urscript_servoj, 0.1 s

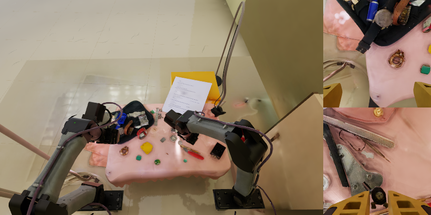R joints 44 108 74 -57 22 85, 281 -120 54, 25 -28 -93, -65 -76 6, 14. L joints -11 65 59 -66 -2 -6, 232 272 166, 32 -2 -95, -8 -100 -1, 70. Camera -114 20 894, 57 1 -82, -1 -100 -1
servoj([0.7726, 1.8904, 1.2901, -0.9950, 0.3889, 1.4830]) # right
rq_move(216) # right
servoj([-0.1965, 1.1369, 1.0366, -1.1471, -0.0417, -0.1074]) # left
rq_move(62) # left

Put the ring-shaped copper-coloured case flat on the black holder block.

servoj([0.8463, 1.9280, 1.3768, -1.0161, 0.4397, 1.5388]) # right
rq_move(233) # right
servoj([-0.2653, 1.1081, 0.9486, -1.0743, -0.0712, -0.1910]) # left
rq_move(75) # left
